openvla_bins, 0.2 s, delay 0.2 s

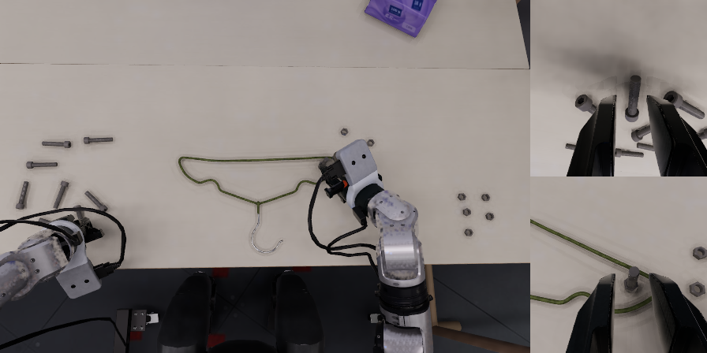R 115 -21 700, -43 -49 76, 86 -48 18, 24. L -318 87 682, -17 -9 98, -93 35 -13, 22. Camera 719, 5 -25 -97

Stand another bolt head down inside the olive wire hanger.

134 129 124 126 129 132 77 128 128 128 128 128 128 67
